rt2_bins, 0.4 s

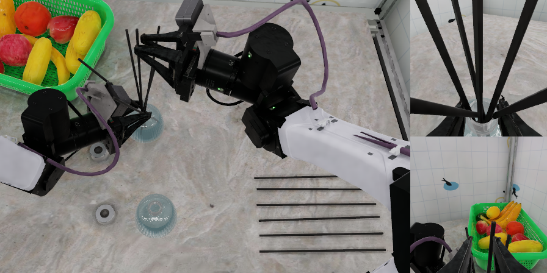R 373 34 273, 35 94 3, 94 -35 -1, 19. L 378 54 75, 51 -84 -21, -86 -52 1, 29. Camera 4 -5 708, 45 -9 -89, -3 -100 9

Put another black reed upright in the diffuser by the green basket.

0 136 128 130 129 128 127 182 128 128 128 128 128 128 204
